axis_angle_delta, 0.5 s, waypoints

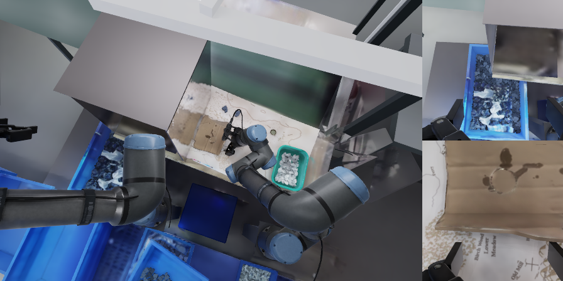R 426 15 36, 4 36 -93, 99 -12 -1, 88. L 170 612 606, 47 1 -88, -1 -100 -2, 87. Camera 67 20 1260, 28 7 -96, 24 -97 0

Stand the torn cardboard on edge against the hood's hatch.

right position: 0.6 4.6 5.4; rotation: 0.99 -0.13 0.01 22.9; gripper: 8.7
left position: 0.0 0.0 0.0; gripper: 8.8
